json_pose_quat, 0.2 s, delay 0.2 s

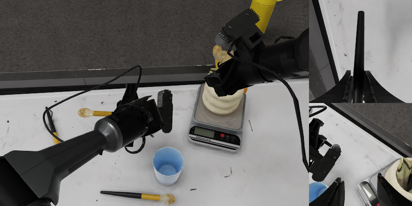R 389 -147 281, 49 47 -73, 67 -74 -2, 38. L 421 56 101, 55 27 -79, -83 7 -55, 12. Camera 8 -8 717, 59 -2 -81, -4 -100 0
{"right": {"position": [0.389, -0.147, 0.281], "rotation": [0.139, -0.870, -0.333, -0.337], "gripper": 0.038}, "left": {"position": [0.421, 0.056, 0.101], "rotation": [0.308, -0.673, 0.664, -0.105], "gripper": 0.012}}

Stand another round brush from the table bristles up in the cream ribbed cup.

{"right": {"position": [0.372, -0.088, 0.275], "rotation": [0.148, -0.871, -0.385, -0.267]}, "left": {"position": [0.415, 0.028, 0.117], "rotation": [0.389, -0.530, 0.747, -0.096], "gripper": 0.000}}
